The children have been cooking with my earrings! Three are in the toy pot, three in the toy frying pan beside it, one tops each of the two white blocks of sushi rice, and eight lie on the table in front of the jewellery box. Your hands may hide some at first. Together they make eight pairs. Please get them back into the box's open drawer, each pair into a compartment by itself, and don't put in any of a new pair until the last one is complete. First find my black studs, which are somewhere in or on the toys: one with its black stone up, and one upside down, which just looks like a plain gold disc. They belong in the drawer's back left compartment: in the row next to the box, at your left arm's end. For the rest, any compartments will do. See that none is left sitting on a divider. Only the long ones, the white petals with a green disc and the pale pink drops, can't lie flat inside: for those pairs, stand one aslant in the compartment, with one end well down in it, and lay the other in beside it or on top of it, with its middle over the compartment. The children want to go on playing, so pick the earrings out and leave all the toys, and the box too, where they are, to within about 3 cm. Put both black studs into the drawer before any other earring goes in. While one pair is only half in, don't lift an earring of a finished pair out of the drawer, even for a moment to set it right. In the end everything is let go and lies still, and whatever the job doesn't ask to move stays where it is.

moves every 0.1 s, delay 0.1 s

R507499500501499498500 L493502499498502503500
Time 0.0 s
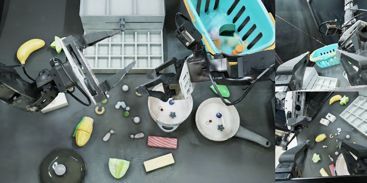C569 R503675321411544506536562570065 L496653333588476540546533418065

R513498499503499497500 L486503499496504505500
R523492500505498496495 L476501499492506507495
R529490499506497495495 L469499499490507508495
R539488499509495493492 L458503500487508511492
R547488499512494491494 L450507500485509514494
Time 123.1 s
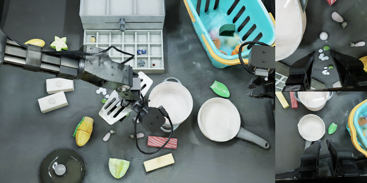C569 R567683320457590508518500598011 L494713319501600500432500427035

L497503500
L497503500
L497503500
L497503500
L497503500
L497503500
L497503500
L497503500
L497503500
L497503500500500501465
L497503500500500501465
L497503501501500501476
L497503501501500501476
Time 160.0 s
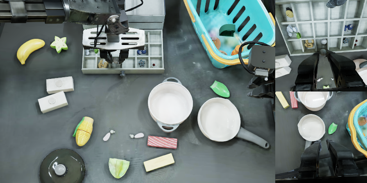C569 R567683320457590508518500598011 L488702351502600502600498500014

L493517500499500503490
L493515500499500503490
L493514500499499503514
L493513500499499503505
L494512500499499503500
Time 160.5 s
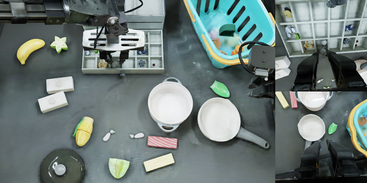C569 R567683320457590508518500598011 L488703351503600502600497499019

L494513500499499503500
L495510501
L496506501
L498503501
hold
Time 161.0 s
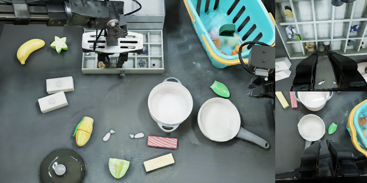C569 R567683320457590508518500598011 L487706351500600501600500500019

hold
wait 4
L503489496
L507478492500500498500
L513478480501515497500
L518480469501531496500
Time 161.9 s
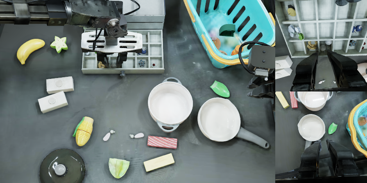C569 R567683320457590508518500598011 L486705350498600501600502499019

L517487465501541497500
L514492469501543498500
L512492477501543497500
L512491481501543497500
L511492484501542497500
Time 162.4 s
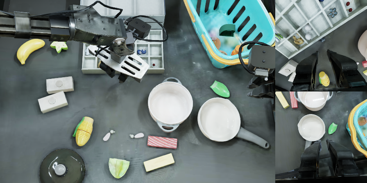C569 R567683320457590508518500598011 L490704338499600501581501441019

L512492484501543497500
L511493485501543497500
L511494486501543497500
L511494486501542497500
L511494486501542496500
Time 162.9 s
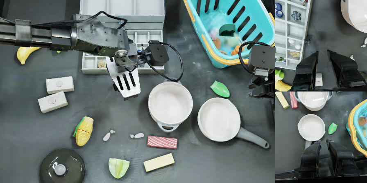C569 R567683320457590508518500598011 L491703333500600501526501404019

L511494486501543496500
L510494486501543497500
L508494486502543497505
L508494486502543497505
L507494486502543497500
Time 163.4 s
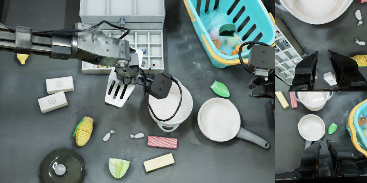C569 R567683320457590508518500598011 L493703328502600501460502409022

L507493486501542497500
L507492486502542497500
L507490486502542497500
L507490485502543497500
L507491485502543497500
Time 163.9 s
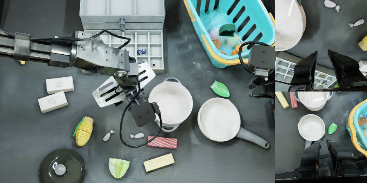C569 R567683320457590508518500598011 L494704325503600502411503454023

L507491485502542497500
L507491485502542497500
L507491484502542497500
L507490484502542497500
L507491483502542497500
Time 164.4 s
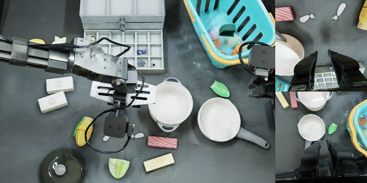C569 R567683320457590508518500598011 L495704321504600502402503520023

L507492482502543498500
L507491481503542498500
L508491479503542497500
L509492476503543497500
L510492474503543498500
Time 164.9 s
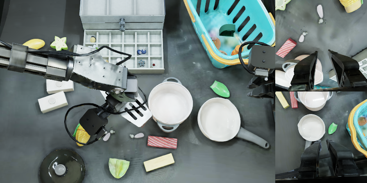C569 R567683320457590508518500598011 L497704316506600503436501577023

L512495468503540498500
L515498463503537498500
L513505468501523499500
L510509476500510499500
L507505487499503499500
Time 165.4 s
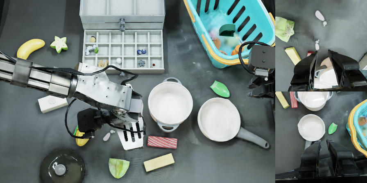C569 R567683320457590508518500598011 L501705305508600504482498598023

L505501492
L505497494
L504496494
L504497494
L504497494
L503497495
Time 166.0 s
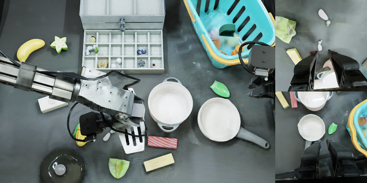C569 R567683320457590508518500598011 L502706304508600503483498598023

L501498496
L501499498
hold
hold
hold
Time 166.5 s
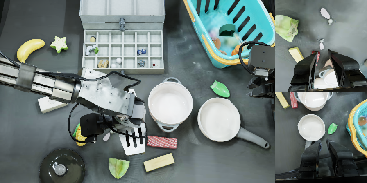C569 R567683320457590508518500598011 L502706302509600503484499599023

hold
L500507500501502500500
L500515499501504500500
L499518499501504500500
L496520500
L495518501
L495516502
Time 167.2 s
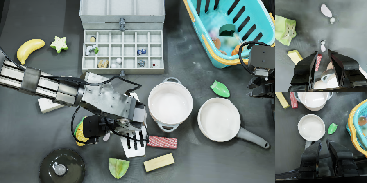C569 R567683320457590508518500598011 L504710302510599503487499599023

L495510501
L495507502
L494505501
L494505502
L495505502
L495505501
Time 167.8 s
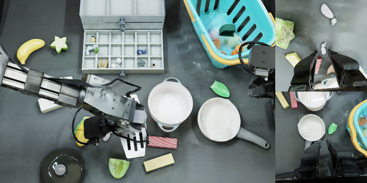C569 R567683320457590508518500598011 L504713302510599503488499599023

L496504502
L497503501
L497502501
L497502501
L497502501
L497502501
L497502501
L497502501
L497502501
L497502501
L497502501
L497502501500499501476
L497502501500499501476
L497502503500499501489
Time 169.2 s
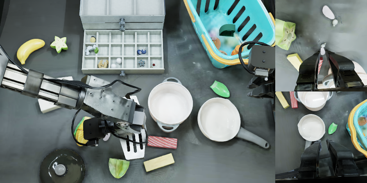C569 R567683320457590508518500598011 L503713301510599503488499599011

L497503503500499501490
L497503503500499501490
L499493503500499500490
L501483503500499499490
L499477502
L499472502500499500490
L501477501
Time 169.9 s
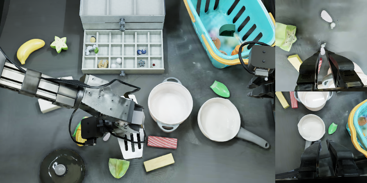C569 R567683320457590508518500598011 L501711302507600503488497599011

L505482501
L509484500499500496490
L510484500499499495490
L510484500499499495490
L510485500499499495490
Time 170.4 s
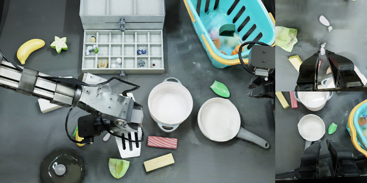C569 R567683320457590508518500598011 L500709302505600504488497599011

L508488500499500496490
L505493500
L502497500
L501498501
hold
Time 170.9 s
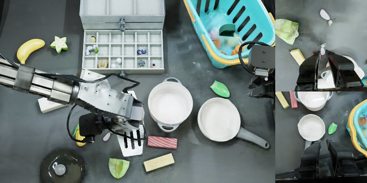C569 R567683320457590508518500598011 L502706302509600503488498599011

hold
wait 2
L500491499
L500481500
L498473510500485500490
L497472521500469500490
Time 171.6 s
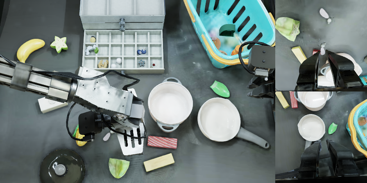C569 R567683320457590508518500598011 L502702302509600503485498599011

L496480526501460500490
L496488527501458500490
L497495522501458499490
L498497519501458498490
L498498517501458497490
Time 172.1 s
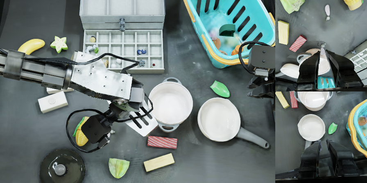C569 R567683320457590508518500598011 L500695312507599509429499571011

L498499516501458497490
L498500514501459496490
L498502514502459496490
L498503513502458495490
L498503512502458495490
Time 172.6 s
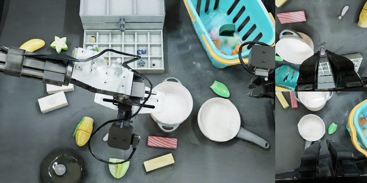C569 R567683320457590508518500598011 L500693317507599515401506511011

L498505512502458495490
L499506512502459495490
L499507512502459494490
L498508512502459494490
L499508512502459493490
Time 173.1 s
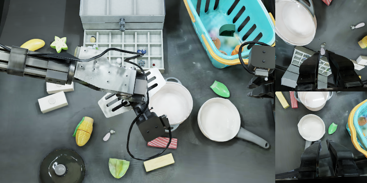C569 R567683320457590508518500598011 L500693322507597521417517446011

L499507512502459493490
L499507512503459492490
L499507512503459491490
L499506513504460491490
L499507513504460491490
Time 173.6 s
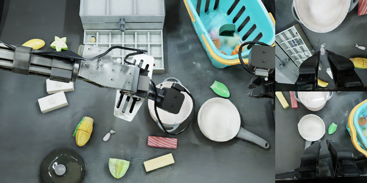C569 R567683320457590508518500598011 L499693326505596527472528408011

L499507514504459490490
L499507514504460489490
L499506514504460488490
L499506515504460488490
L498506516504461488490
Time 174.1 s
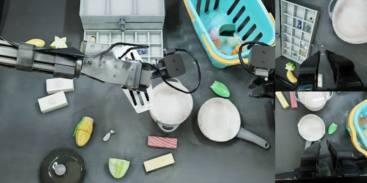C569 R567683320457590508518500598011 L500693331504594534540530413011

L497507517505461488490
L497507518505461487490
L496507520505461486490
L495509524505462486490
L494509528505462486490
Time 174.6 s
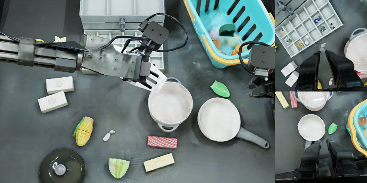C569 R567683320457590508518500598011 L500692339503591541589516458011

L492515534505467488490
L491520538505472490490
L492526527503484495490
L494529514502494500490
L495524504501499503490
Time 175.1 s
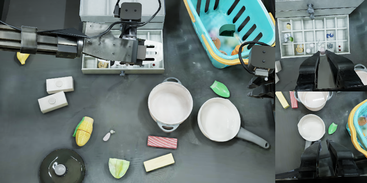C569 R567683320457590508518500598011 L498696352502589546600498500011

L496517501501501503490
L495512500501501503490
L495511500501500503490
L495510500501500503490
L496510500501500503490
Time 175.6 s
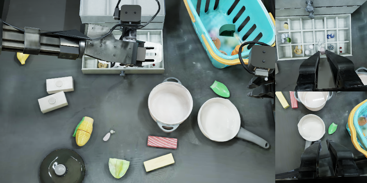C569 R567683320457590508518500598011 L498699352502589546600497500011

L496508500501501503490
L498505499
L498503499
L499502499
hold
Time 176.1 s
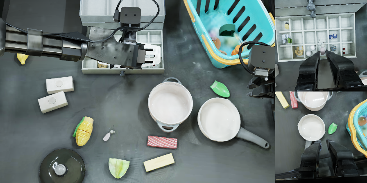C569 R567683320457590508518500598011 L497701353500588547600500500011

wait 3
L500505498
L499511496
L500513496
L501511498
L501506499
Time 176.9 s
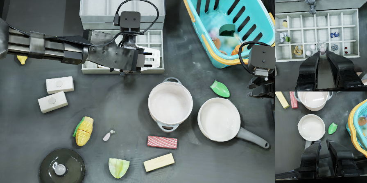C569 R567683320457590508518500598011 L497704352500588547600501500011

L500503500
L500501500500499499514
L500501500500499500505
hold
hold
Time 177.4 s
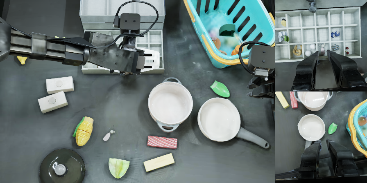C569 R567683320457590508518500598011 L497706352499588547600501500017

L502499500
hold
hold
L501498500
L501498500
L502498500
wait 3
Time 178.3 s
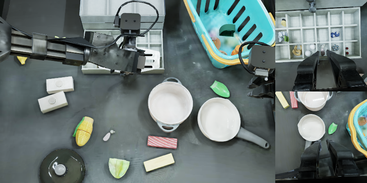C569 R567683320457590508518500598011 L497706352499588547600501500016

hold
L499491495500500499500
L498481491
L493481473497504501500
L488484457494508502500
L485492444487519507505
L483497440482528510505
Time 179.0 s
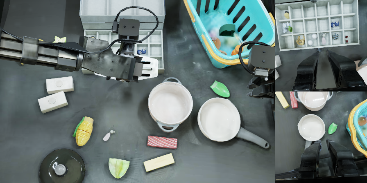C569 R567683320457590508518500598011 L495702341500591542600503493016

L483499445479531509508
L484500450478532508506
L485500448478530505500
L484500443480528503500
L485501446485519500500
